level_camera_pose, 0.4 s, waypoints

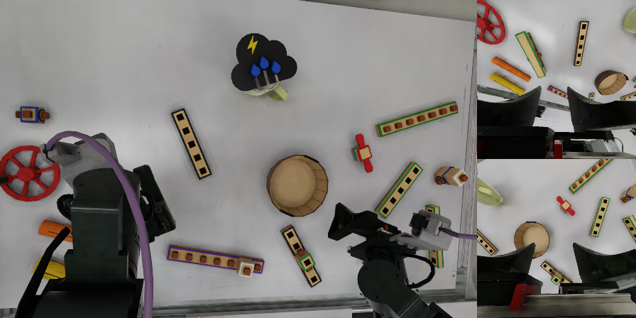R 331 540 -143, 24 66 71, 92 8 -38, 87. L -77 499 -103, -5 94 33, 93 -8 36, 56. Camera 702, 16 98 -6, 99 -16 0
R583635214524566571592508462087 L481625224495594533593492536056

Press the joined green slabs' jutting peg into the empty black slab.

L464645224504600495577500563056
